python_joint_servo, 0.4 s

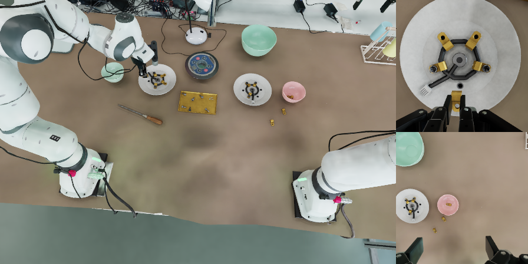R joints 5 -3 -7 -90 0 85 1, 521 -539 510, -2 0 -100, -3 -100 0, 88. L joints -13 16 -10 -134 5 150 51, 487 323 86, 1 -1 -100, -98 -21 -1, 15. Camera -230 -12 1044, 40 3 -92, 9 -100 1
right.servo_j([0.093, -0.061, -0.123, -1.576, 0.000, 1.485, 0.020])
right.gripper.move(0.088)
left.servo_j([-0.230, 0.275, -0.172, -2.330, 0.096, 2.614, 0.889])
left.gripper.move(0.015)

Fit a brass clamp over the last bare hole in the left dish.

left.servo_j([-0.245, 0.318, -0.181, -2.302, 0.088, 2.624, 0.867])
left.gripper.move(0.000)
